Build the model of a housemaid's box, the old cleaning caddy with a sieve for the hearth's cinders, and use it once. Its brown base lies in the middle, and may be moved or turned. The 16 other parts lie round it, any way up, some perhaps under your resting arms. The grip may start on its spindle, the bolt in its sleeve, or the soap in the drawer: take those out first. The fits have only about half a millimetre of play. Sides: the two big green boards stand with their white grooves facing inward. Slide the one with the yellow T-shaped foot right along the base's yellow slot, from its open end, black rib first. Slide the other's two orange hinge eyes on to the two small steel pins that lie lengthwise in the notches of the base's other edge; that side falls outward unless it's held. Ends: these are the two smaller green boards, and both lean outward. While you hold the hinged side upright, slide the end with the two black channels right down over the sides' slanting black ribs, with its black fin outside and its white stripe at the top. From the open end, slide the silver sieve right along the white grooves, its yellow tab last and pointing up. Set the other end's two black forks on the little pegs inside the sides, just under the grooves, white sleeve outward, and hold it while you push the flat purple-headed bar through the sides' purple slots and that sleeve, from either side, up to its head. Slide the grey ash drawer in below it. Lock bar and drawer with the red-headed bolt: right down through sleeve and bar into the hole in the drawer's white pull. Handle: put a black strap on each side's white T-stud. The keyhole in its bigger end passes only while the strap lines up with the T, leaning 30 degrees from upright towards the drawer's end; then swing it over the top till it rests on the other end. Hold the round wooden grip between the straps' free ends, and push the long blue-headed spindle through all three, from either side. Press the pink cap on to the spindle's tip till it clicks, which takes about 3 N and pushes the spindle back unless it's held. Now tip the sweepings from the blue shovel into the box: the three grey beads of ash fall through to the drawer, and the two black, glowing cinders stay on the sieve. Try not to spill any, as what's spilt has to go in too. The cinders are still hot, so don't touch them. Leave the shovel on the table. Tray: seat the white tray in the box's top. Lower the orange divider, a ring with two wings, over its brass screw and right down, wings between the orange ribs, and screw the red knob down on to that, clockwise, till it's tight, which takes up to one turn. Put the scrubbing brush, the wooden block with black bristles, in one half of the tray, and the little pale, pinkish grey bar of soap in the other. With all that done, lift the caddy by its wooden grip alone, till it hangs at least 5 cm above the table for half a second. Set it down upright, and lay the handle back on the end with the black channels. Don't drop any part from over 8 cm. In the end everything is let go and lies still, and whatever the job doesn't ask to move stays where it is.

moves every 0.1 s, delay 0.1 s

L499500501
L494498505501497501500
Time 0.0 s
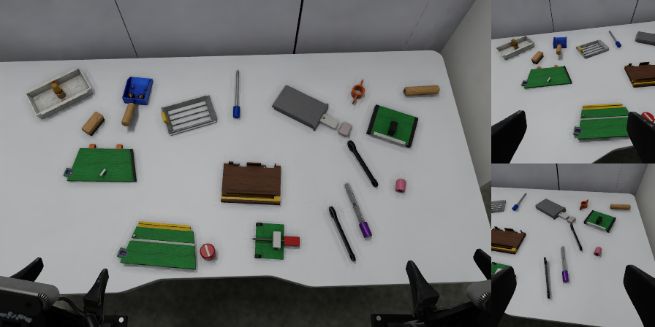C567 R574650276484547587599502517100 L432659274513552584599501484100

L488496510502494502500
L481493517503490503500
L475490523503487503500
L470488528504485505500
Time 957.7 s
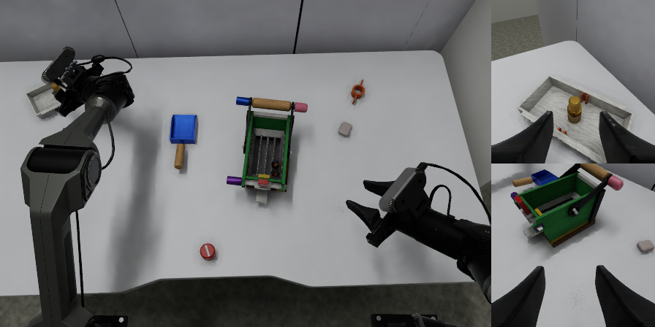C567 R552677310437553557567500574046 L391697386423549542547498588045

L501501498
L501501499
L502500499
L502500499
L502500499
L502500499
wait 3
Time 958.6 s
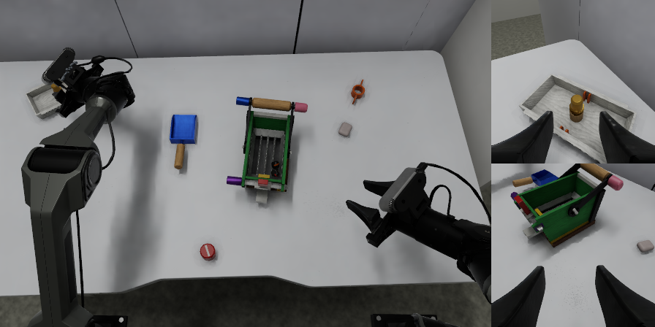C567 R552677310437553557567500574046 L391697385423549541546498589045

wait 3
L493505504
L487508507
L484510509
L483510509
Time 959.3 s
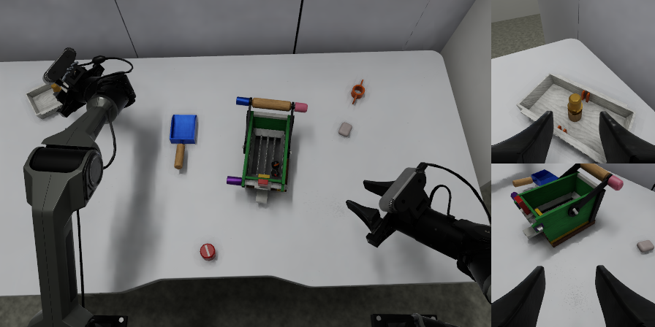C567 R552677310437553557567500574046 L390699386423549541546498589045

L485508508
L488506508
L489504508
L492503506
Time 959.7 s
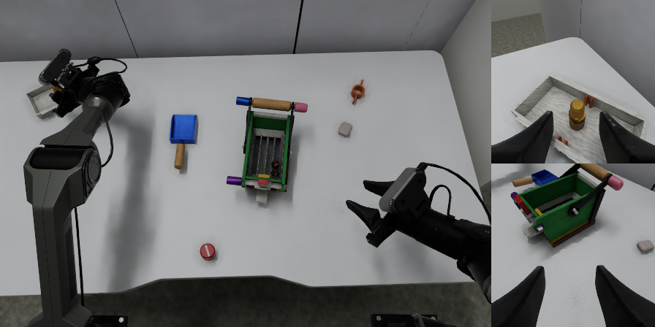C567 R552677310437553557567500574046 L386702388423549540545499589045

L492503506
L491503506
L490504507
L492503506
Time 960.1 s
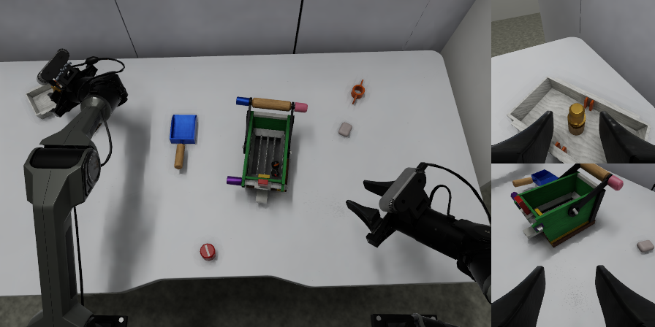C567 R552677310437553557567500574046 L385703389423550540545499589045

L494501505
L496500504
L497499504
L497500503
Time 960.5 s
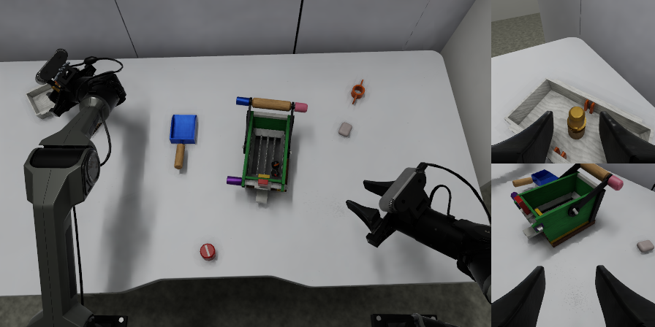C567 R552677310437553557567500574046 L384703389423549540545499589045

L497500503
L497500503
L497500503
L497500503
L497500503
L497500503
L497500503
L497500502
L498500501
hold
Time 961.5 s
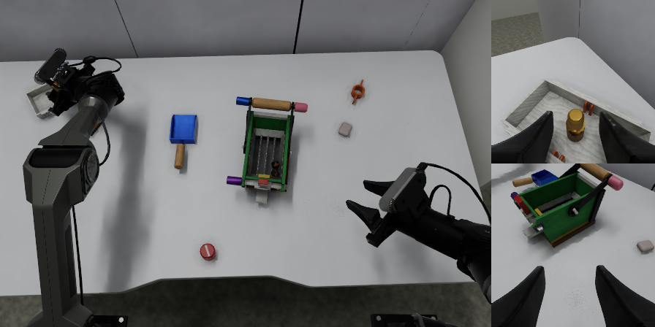C567 R552677310437553557567500574046 L383703390423550541546498589045

hold
hold
L499499501500501500460
L500499501500501500460
L500499500500500500470
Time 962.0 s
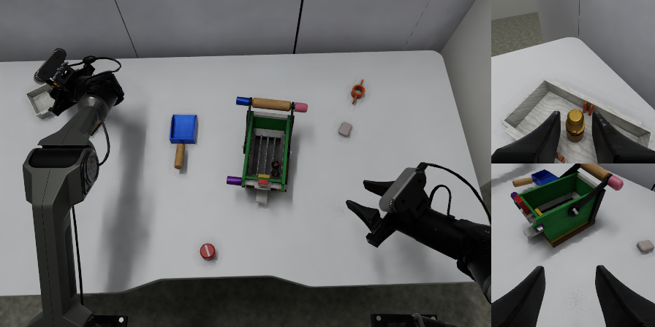C567 R552677310437553557567500574046 L383703390424550541546498589023

L500499500500500501486
L500499500500500501486
L500499500500500500486
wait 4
L500487500
L500475500
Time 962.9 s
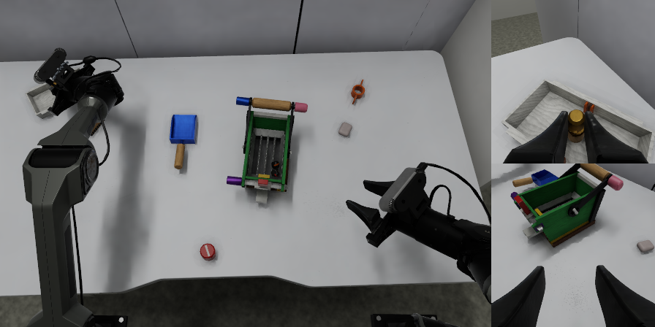C567 R552677310437553557567500574046 L383704390424550541546498589016

L499459500
L498444501502499501490
L498432501502498501490
L499429499
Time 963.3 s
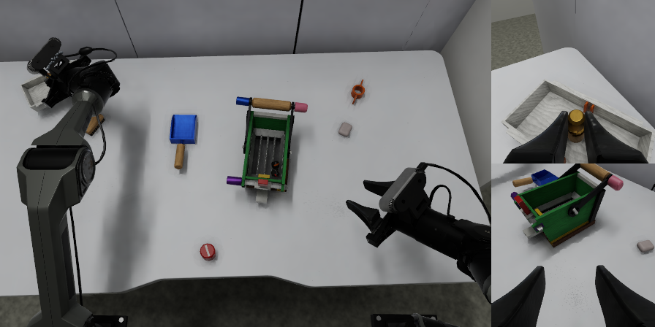C567 R552677310437553557567500574046 L383694391424550542548499588016

L508433497498502499490
L517438495495506497490
L527456495492511495490
L536472497490514493490
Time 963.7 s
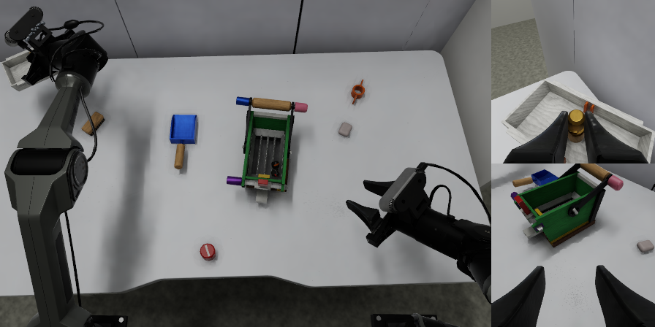C567 R552677310437553557567500574046 L384674391426552542550501587016

L541489499488517493490
L543499500487518493490
L543502499488518493490
L544503498489518493490
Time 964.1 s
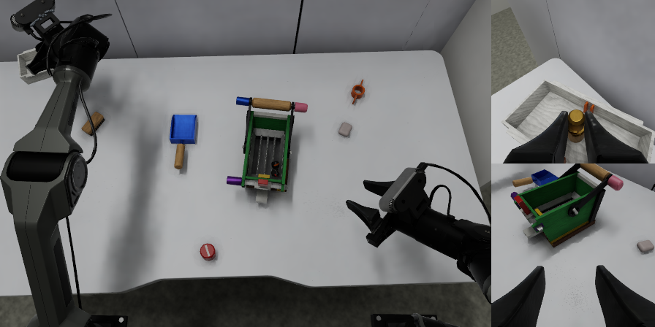C567 R552677310437553557567500574046 L395671391437563546564508577016

L545503496490519493490
L546504496491520493490
L547503496492521493490
L548502496493521494490
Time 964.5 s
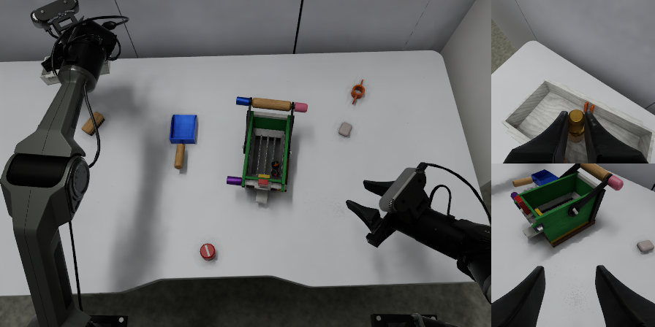C567 R552677310437553557567500574046 L408673389451573548578511562016

L549500495494522494490
L549499494495522494490
L550498493495522493490
L550497492496522493490
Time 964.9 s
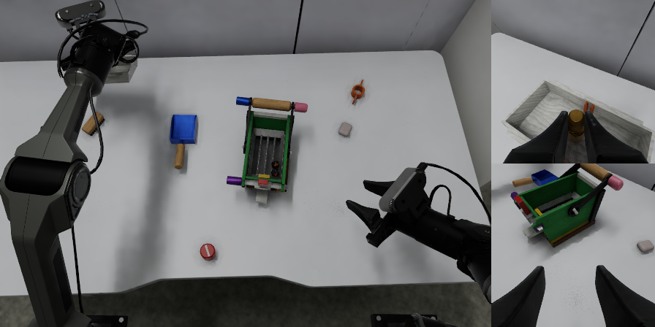C567 R552677310437553557567500574046 L421675387467580550590510542016

L550495491497522493490
L551495490497523493490
L551493489498523493490
L551492488499523493490
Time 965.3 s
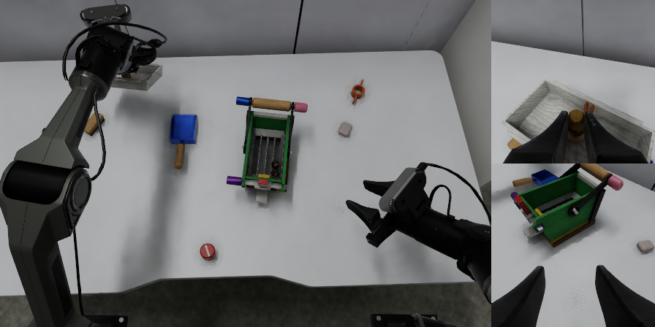C567 R552677310437553557567500574046 L436675384484585550598506520016

L551491487500523493490
L551490486501523493490
L550488485502523493490
L551487484502522493490
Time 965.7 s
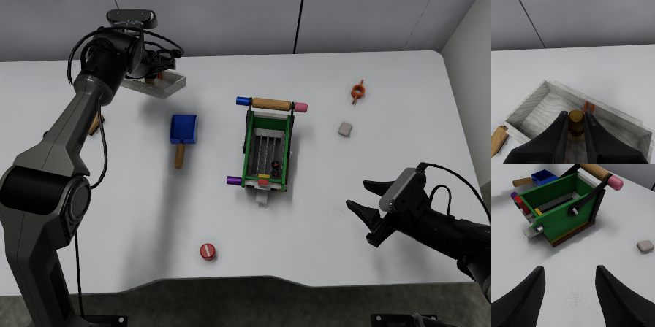C567 R552677310437553557567500574046 L450674380502587550600500496016

L548486484503521493490
L542486485503518493490
L536487487504515494490
L524489492503510495490
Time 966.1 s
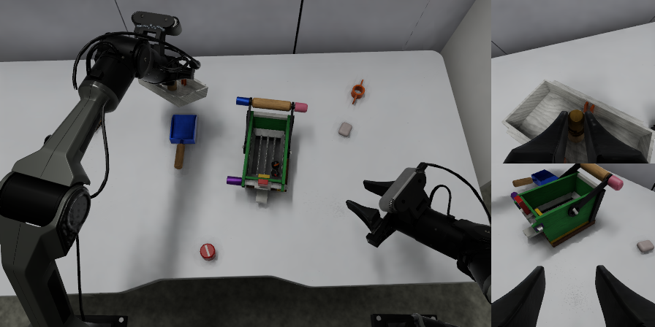C567 R552677310437553557567500574046 L462671376517586548597495475016

L521490493503508496490
L519490493503507496490
L519490493503507496490
L519490493503507496490
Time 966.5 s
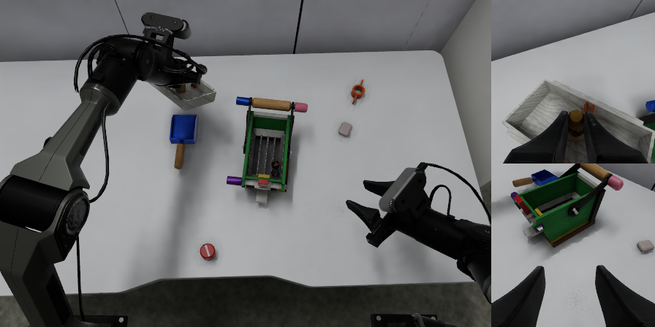C567 R552677310437553557567500574046 L467670373523585547594493467016

L518490494503506496490
L516490495503505496490
L516490495503505496490
L515490495503505496490
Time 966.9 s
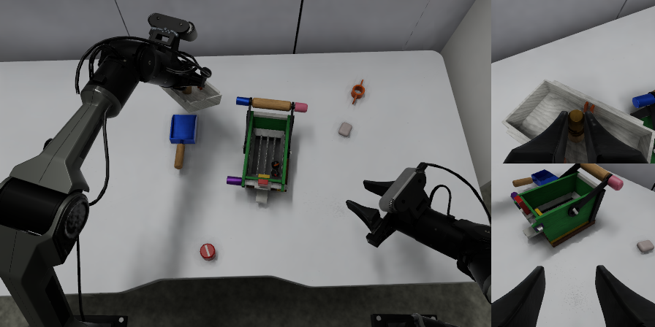C567 R552677310437553557567500574046 L471669372527584546592492461016

L513491496503504496490
L511492497503503497490
L509493498502501497490
L508493498502501497490
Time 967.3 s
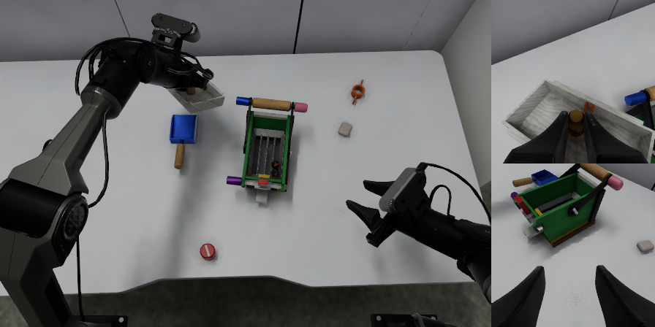C567 R552677310437553557567500574046 L472668371530584546590491458016

L507493498502501497490
L507494499502501497490
L507493499502500498490
L507493499502500498490
L506493499502500497490
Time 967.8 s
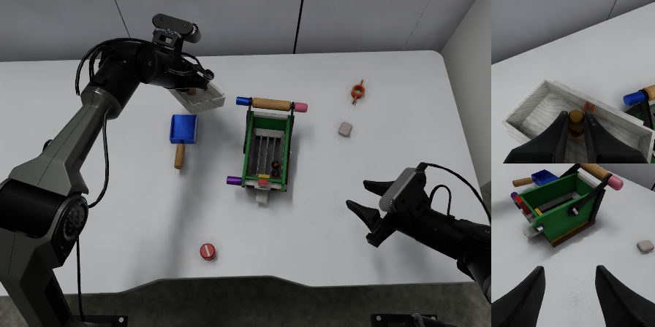C567 R552677310437553557567500574046 L473668371530583546590491457016

L506493499502500498490
L505493500
L505493500502500498490
L506493499502500498490
L506493499502500498490
L505493500502500498490
L505493500502500498490
L505493500502500498490
L518488492504507496490
L531484485505513494490
L529485487505512494490
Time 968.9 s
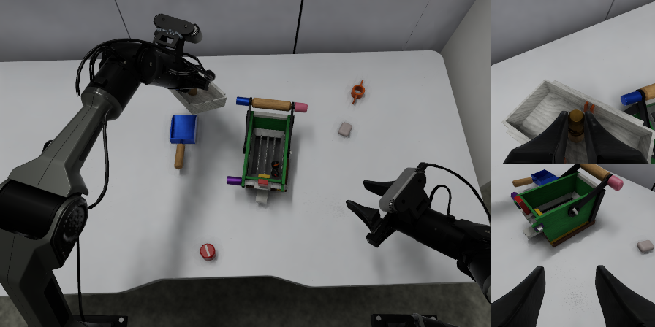C567 R552677310437553557567500574046 L475668370532583546589490455016

L532484484505514493490
L534483481506515493490
L526486485505512495490
L529483482507513494490
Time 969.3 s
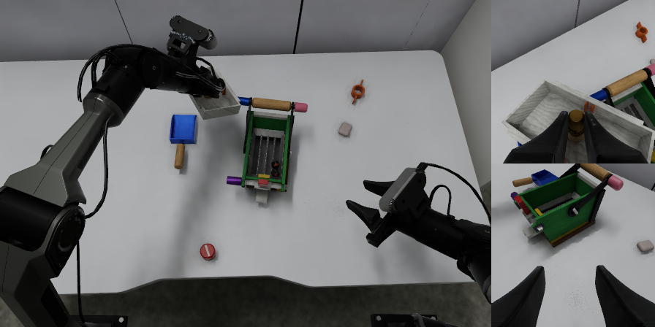C567 R552677310437553557567500574046 L484664365544579544580488441015

L532481480508515493490
L525484484506512494490
L528482482507512493490
L530479479508513492490
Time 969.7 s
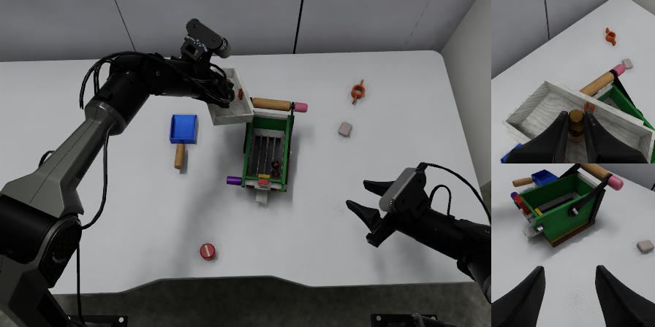C567 R552677310437553557567500574046 L492659360554573541570488429015

L524483483507511494490
L526480480509512493490
L527477477510512492490
L521482482508509493490
